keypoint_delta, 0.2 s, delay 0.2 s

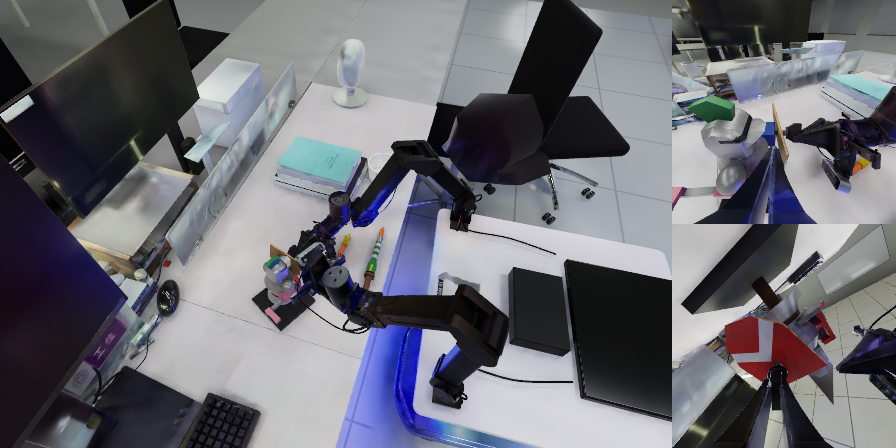R -108 907 609, -70 4 -72, 57 -58 -58, 10. L -91 838 526, -66 27 70, 72 0 69, 0. Camera 1023, 0 79 62, 100 0 0

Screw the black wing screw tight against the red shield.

R497499496498488504492519510 L500500500
